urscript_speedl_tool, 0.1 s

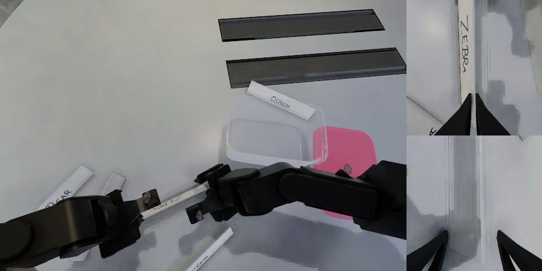R 10 536 73, -55 83 11, -38 -36 85, 62. L -134 503 9, 31 95 6, 42 -7 -91, 5. Camera 562, 2 92 39, 100 -2 0

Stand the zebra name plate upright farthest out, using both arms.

speedl(in_tool([0.006, -0.007, -0.004, 0.00, 0.00, 0.00]), a=5) # right
rq_move(98) # right
speedl(in_tool([0.005, 0.002, -0.018, 0.00, 0.00, 0.00]), a=5) # left
rq_move(255) # left
